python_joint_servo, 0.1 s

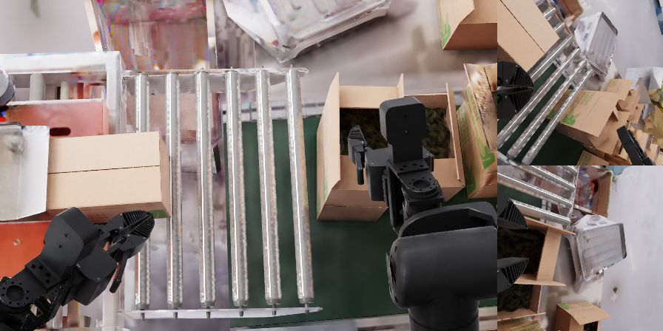R joints 2 -1 4 -135 9 85 9, 456 -216 343, 70 3 -72, 7 -100 2, 35. L joints 18 41 -4 -143 20 55 -26, 356 124 371, 49 -61 -62, -78 -63 0, 0. Camera 151 3 1331, 27 -3 -96, -12 -99 0
right.servo_j([0.033, -0.010, 0.075, -2.361, 0.149, 1.482, 0.157])
right.gripper.move(0.035)
left.servo_j([0.314, 0.707, -0.064, -2.504, 0.345, 0.951, -0.454])
left.gripper.move(0.000)

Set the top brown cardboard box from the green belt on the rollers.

right.servo_j([0.063, -0.010, -0.084, -2.359, -0.159, 1.433, -0.135])
right.gripper.move(0.033)
